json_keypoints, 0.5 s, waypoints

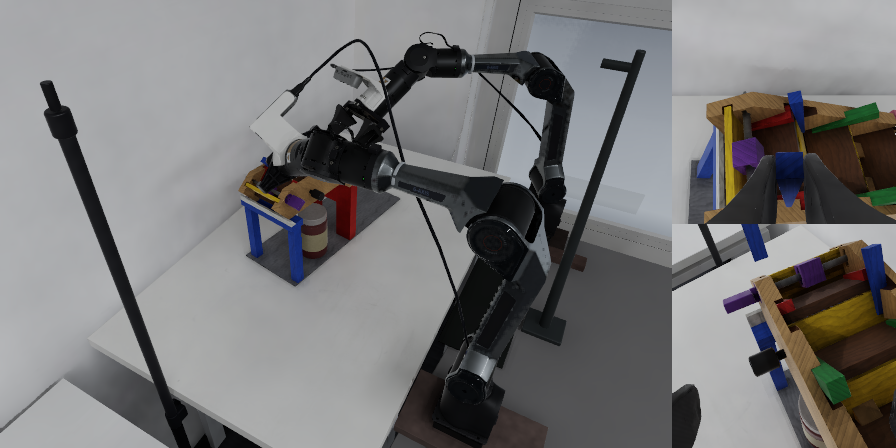R 386 29 295, 38 73 -57, 83 -54 -13, 88. L 431 188 318, 72 -47 -51, -25 -86 44, 11. Camera -27 787 775, 38 -68 -63, -87 -49 0
{"right": {"points": [340.7, -58.7, 363.7, 341.5, 57.6, 302.2, 431.5, -0.3, 288.5]}, "left": {"points": [344.8, 244.5, 379.3, 427.5, 174.7, 325.2, 435.4, 201.5, 311.6]}}

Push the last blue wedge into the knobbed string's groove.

{"right": {"points": [340.7, -58.7, 363.7, 341.5, 57.6, 302.3, 431.6, -0.3, 288.6]}, "left": {"points": [352.1, 234.7, 371.3, 437.2, 168.7, 317.4, 440.0, 184.8, 305.9]}}
